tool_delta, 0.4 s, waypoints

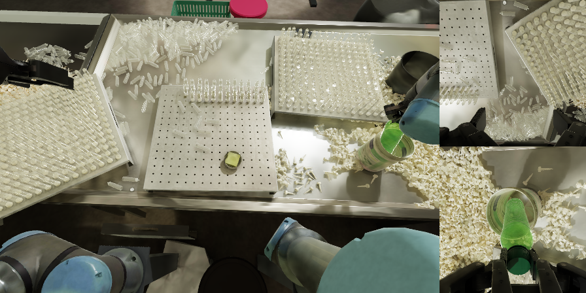R 530 510 340, 33 93 18, -94 33 0, 30. L -347 336 304, 3 88 48, -100 2 4, 88. Camera 747, 1 90 43, 100 -1 0

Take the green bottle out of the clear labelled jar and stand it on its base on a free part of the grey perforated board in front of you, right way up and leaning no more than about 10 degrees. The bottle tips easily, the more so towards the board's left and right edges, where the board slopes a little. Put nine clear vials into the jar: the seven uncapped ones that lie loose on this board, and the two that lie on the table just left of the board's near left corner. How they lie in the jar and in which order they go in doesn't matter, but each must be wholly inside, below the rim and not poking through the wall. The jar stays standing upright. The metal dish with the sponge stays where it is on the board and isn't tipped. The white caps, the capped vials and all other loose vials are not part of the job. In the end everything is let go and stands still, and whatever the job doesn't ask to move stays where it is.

R494496473500500500471
